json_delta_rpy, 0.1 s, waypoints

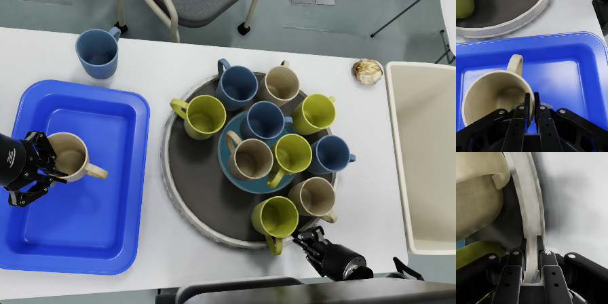R 136 -176 35, 39 31 -87, -78 -39 -49, 14. L 250 346 147, -7 -50 -86, -99 15 -1, 8. Camera 149 207 874, 21 -24 -95, 0 -97 24

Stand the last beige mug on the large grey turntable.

{"right": {"position": {"x": -5.9, "y": 8.9, "z": -1.4}, "rotation": {"roll": 1.2, "pitch": 0.7, "yaw": -2.6}}, "left": {"position": {"x": 3.5, "y": -0.3, "z": 2.5}, "rotation": {"roll": 0.1, "pitch": -0.7, "yaw": -3.6}, "grip": 0.00}}
